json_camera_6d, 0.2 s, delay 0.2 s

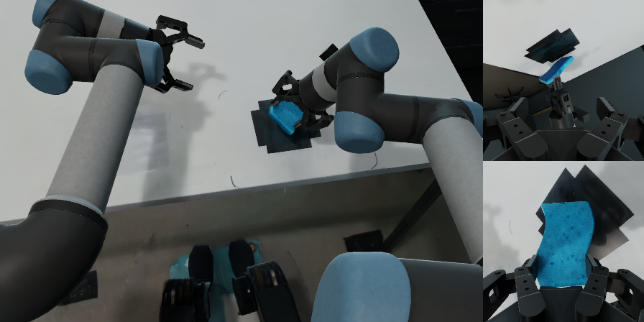R 98 -103 956, -41 26 87, 70 70 12, 55. L -95 -193 900, 89 28 36, 24 -96 16, 85. Camera 856, 0 -52 -86
{"right": {"position": [0.098, -0.103, 0.956], "rotation": [0.583, -0.660, 0.474, 0.701, 0.703, 0.117], "gripper": 0.055}, "left": {"position": [-0.095, -0.193, 0.900], "rotation": [-0.392, 0.055, 0.918, 0.241, -0.957, 0.160], "gripper": 0.085}}

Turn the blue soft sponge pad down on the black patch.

{"right": {"position": [0.110, -0.069, 0.994], "rotation": [0.128, -0.979, 0.156, 0.992, 0.127, -0.013], "gripper": 0.015}, "left": {"position": [-0.099, -0.197, 0.896], "rotation": [-0.395, 0.047, 0.918, 0.240, -0.959, 0.152], "gripper": 0.085}}
